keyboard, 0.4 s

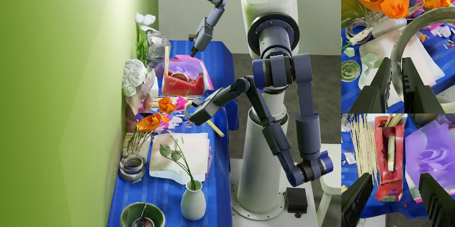R 102 1339 2152, -43 90 4, 7 -1 100, 40. L 86 1308 1638, -55 76 34, 51 -2 86, 9. Camera 1552, 0 62 79, 100 0 0

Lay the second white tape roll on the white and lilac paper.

L> d11 f63 w20 k4 q26 l12 x9
